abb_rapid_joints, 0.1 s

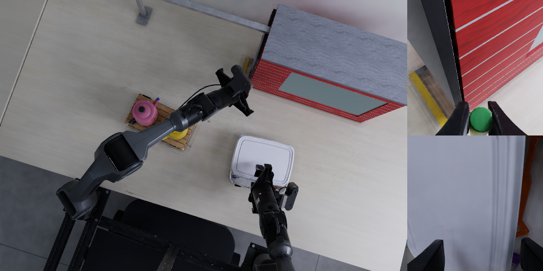R joints 26 77 -23 2 8 103, 250 -185 79, 50 23 -83, -84 -11 -53, 59. L joints -36 131 -100 -3 13 2, 502 -59 107, 62 -44 -64, -58 -82 0, 16. Camera 180 -35 1232, 12 4 -99, 34 -94 0
T_ROB_R: MoveAbsJ [25.5,76.9,-23.0,2.2,7.7,102.7], vmax, fine, tool0;
T_ROB_R: g_MoveTo 58.8;
T_ROB_L: MoveAbsJ [-36.0,131.3,-99.5,-2.9,13.0,2.3], vmax, fine, tool0;
T_ROB_L: g_MoveTo 16.1;

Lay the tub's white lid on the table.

T_ROB_R: MoveAbsJ [24.3,84.2,-22.5,3.9,-1.1,100.2], vmax, fine, tool0;
T_ROB_R: g_MoveTo 57.5;
T_ROB_L: MoveAbsJ [-33.8,128.0,-91.9,-3.8,6.9,3.2], vmax, fine, tool0;
T_ROB_L: g_MoveTo 9.4;
